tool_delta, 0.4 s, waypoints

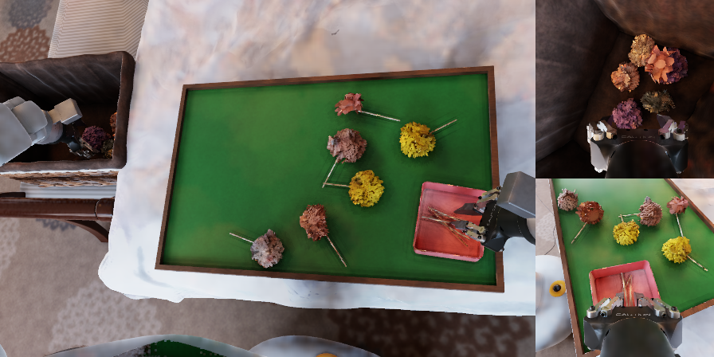R 80 820 178, -48 85 23, 44 0 90, 19. L -783 999 491, -15 95 27, 39 31 -87, 82. Camera 914, -27 91 31, 96 28 0

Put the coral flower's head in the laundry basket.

R648521453506511491514 L503478374494500499501
